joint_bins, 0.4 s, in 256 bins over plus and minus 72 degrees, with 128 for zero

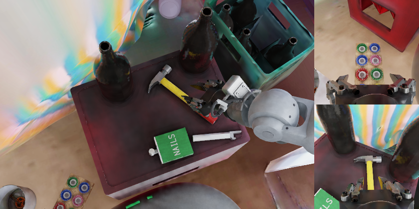R joints 37 1 -89 135 90 -32 22, 395 -211 419, 56 32 -77, 49 -87 0, 36. L joints -80 53 149 -101 -2 15 33, 243 267 111, 40 -40 -82, -71 -70 0, 96. Camera 136 -25 1389, 25 -10 -96, -36 -93 0

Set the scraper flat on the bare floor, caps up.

128 128 128 128 128 128 128 94 128 128 128 128 128 128 128 255
